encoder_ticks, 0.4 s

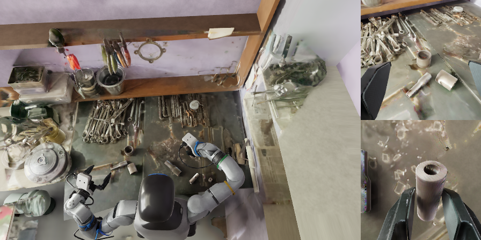R joints -93 -74 80 -9 96 52 9, 306 -120 81, 32 37 -87, 73 -68 -2, 27. L joints 16 46 94 -44 -37 81 -79, 164 273 195, 89 -38 -27, -38 -92 3, 82. Camera -105 -47 1119, 49 -2 -87, -1 -100 2
995,1209,2959,1940,3135,2637,2147,27,2227,2572,3113,1544,1627,2965,1152,82

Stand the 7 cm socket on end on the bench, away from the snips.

1111,1281,2934,1965,2991,2354,2236,13,2227,2572,3113,1544,1627,2965,1152,82
